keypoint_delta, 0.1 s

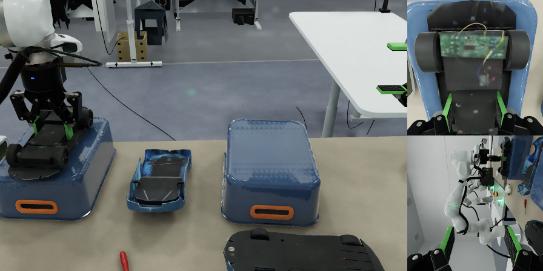R 322 267 668, -100 0 -2, 0 100 -1, 76. L -322 448 747, 0 100 0, 100 0 -6, 62. Camera 571, 0 52 86, 100 0 0

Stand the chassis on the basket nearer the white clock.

R500500500500495500500504500 L499504501467500502537501498
